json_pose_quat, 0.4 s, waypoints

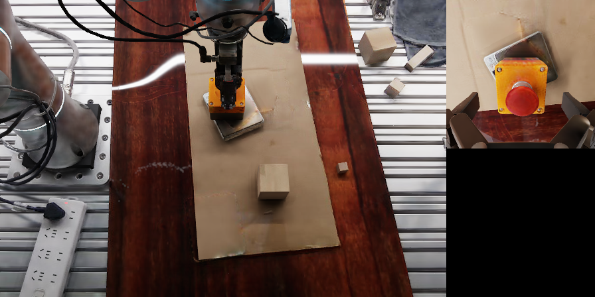R 370 75 117, 2 0 -100, 0 -100 0, 96. Camera 365 -354 843, -1 37 -93, 100 1 0
{"arm": {"position": [0.370, 0.075, 0.117], "rotation": [0.002, -1.000, 0.001, -0.008], "gripper": 0.096}}

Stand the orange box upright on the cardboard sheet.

{"arm": {"position": [0.366, 0.074, 0.078], "rotation": [0.000, -1.000, 0.000, -0.003]}}
